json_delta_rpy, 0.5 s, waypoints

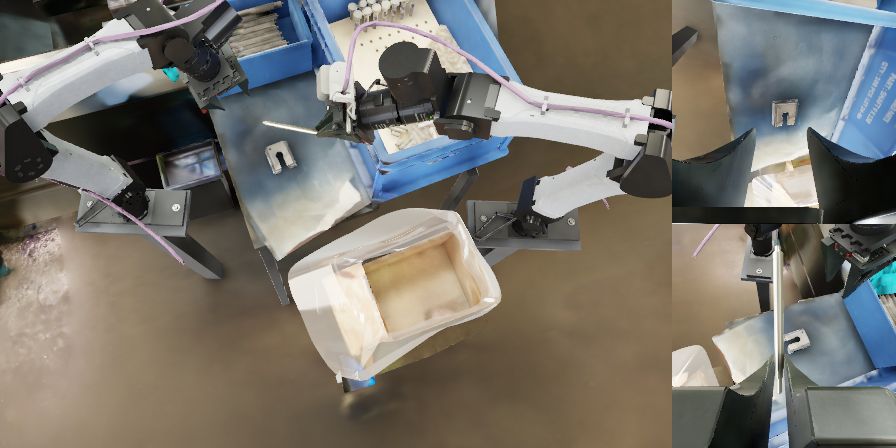R 71 11 251, -3 92 -39, 100 6 8, 8. L 181 188 153, 28 -11 -95, 47 -85 24, 51. Camera -294 -30 1024, 26 1 -97, 4 -100 0

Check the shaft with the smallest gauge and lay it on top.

{"right": {"position": {"x": 5.2, "y": 72.6, "z": -41.4}, "rotation": {"roll": -7.7, "pitch": 1.4, "yaw": -5.0}, "grip": 0.00}, "left": {"position": {"x": 25.1, "y": 57.6, "z": 43.6}, "rotation": {"roll": -4.4, "pitch": -1.6, "yaw": -3.5}}}
